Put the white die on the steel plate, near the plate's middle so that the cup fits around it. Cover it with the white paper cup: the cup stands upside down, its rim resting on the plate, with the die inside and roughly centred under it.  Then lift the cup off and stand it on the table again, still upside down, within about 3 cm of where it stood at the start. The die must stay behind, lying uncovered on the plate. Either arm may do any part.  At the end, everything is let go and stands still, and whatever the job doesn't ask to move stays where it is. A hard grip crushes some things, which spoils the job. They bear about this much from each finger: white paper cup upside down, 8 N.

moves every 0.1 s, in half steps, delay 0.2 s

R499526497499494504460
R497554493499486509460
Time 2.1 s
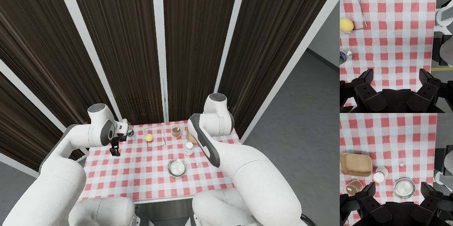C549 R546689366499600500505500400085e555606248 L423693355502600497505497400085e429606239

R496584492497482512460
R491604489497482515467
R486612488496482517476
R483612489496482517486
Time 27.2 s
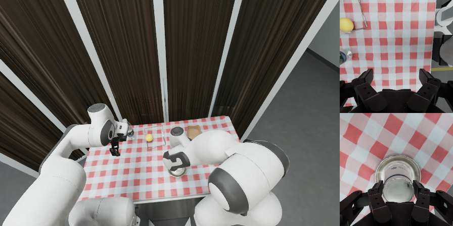C549 R508741356503600497559496419056e549598286 L423693355502600497505497400085e429606239

R491486484506504506500
R493486488506504506500
R495486489506504506500
R495486489506504506500
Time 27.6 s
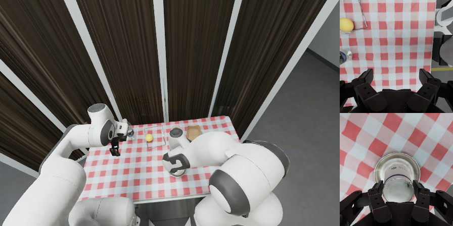C549 R507741355503600498559496419056e549598285 L423693355502600497505497400085e429606239

R495486489506502506500
R498488492504502505500
R499492494
hold
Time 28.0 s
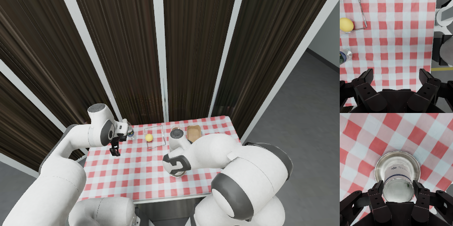C549 R506740354501600500558499419056e551598283 L423693355502600497505497400085e429606239

hold
R501504503
R499504504
R499504504
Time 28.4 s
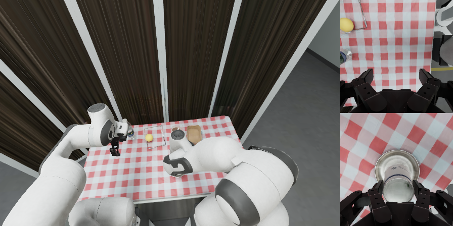C549 R506739353500600501558501418056e552598280 L423693355502600497505497400085e429606239

R499504504
R498504503
R498504503
R498504503
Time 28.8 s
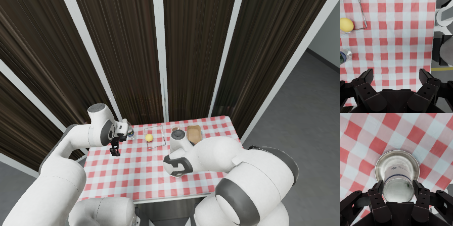C549 R506739353500600500557501418056e552598281 L423693355502600497505497400085e429606239

R498504503
R499502504
R499500504
R499498504
hold
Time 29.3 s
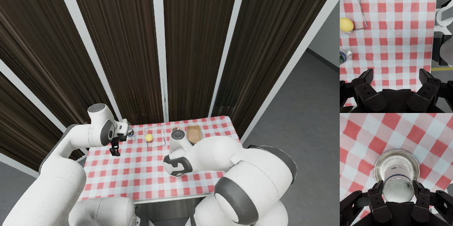C549 R506739353500600500557500418056e552598281 L423693355502600497505497400085e429606239

hold
hold
hold
hold
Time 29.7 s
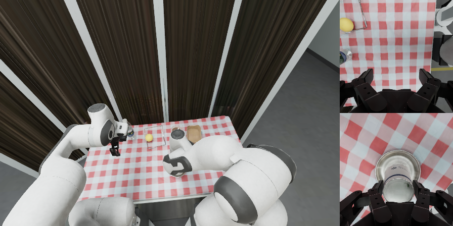C549 R506739354500600500557500418056e551598283 L423693355502600497505497400085e429606239

R501514498
R501526498
R501534498
R501538498
R501534498
R501530498
R502526501
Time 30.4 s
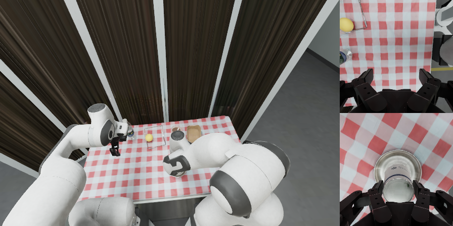C549 R506744354500600500557500418056e549598286 L423693355502600497505497400085e429606239

R502524501
R502522501
R502516501
R502510501
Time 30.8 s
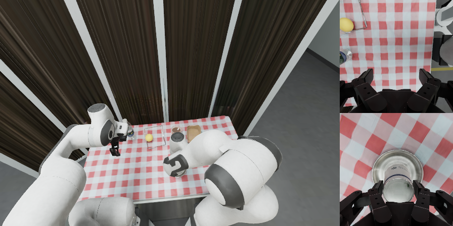C549 R506747354500600499557499418056e547598290 L423693355502600497505497400085e429606239

R502506501
hold
hold
hold
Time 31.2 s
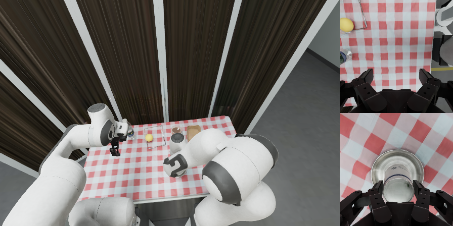C549 R506748354500600499557500418056e546598292 L423693355502600497505497400085e429606239

hold
R503500499501498498513
R504500498501498498513
R504500498500500500510
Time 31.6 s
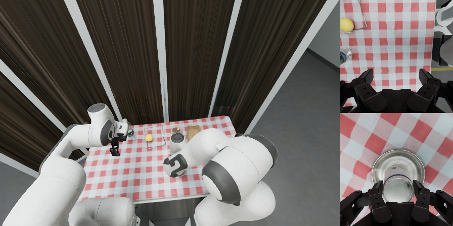C549 R506748354500600500558500418058e546598292 L423693355502600497505497400085e429606239

hold
hold
hold
hold
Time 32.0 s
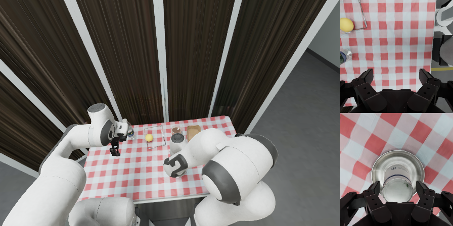C549 R506749354500600500558500418068e546598292 L423693355502600497505497400085e429606239

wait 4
R498496499
R498494499
R498494499
R498494499
R500494500
R500494500
R500496500
hold
hold
hold
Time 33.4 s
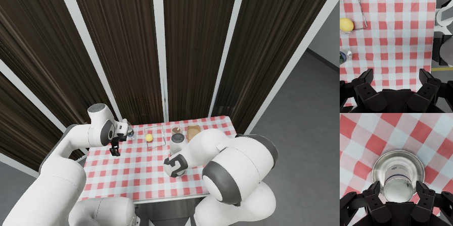C549 R506748354500600500557501418068e546598291 L423693355502600497505497400085e429606239

hold
R499500497498498499488
R501500498498500499488
R501500498498500499490
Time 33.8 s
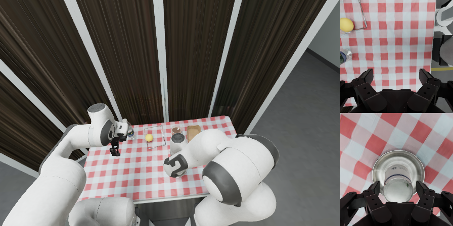C549 R506748354500600500558501418066e546598291 L423693355502600497505497400085e429606239

hold
hold
hold
hold
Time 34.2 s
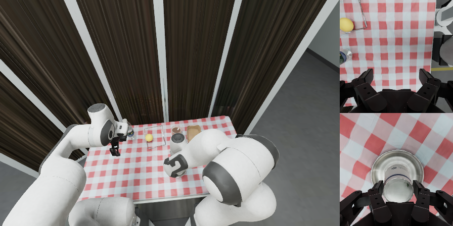C549 R506748353500600500558500418056e546598291 L423693355502600497505497400085e429606239

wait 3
R499518502
R499520502
R499520502
R498520503
R497522505
R497522505
R497522505
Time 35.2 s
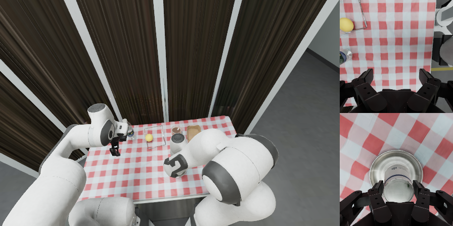C549 R507749353500600499558499418056e546598292 L423693355502600497505497400085e429606239

R497522505
R497522505
R497522505
R497520505
R497516501
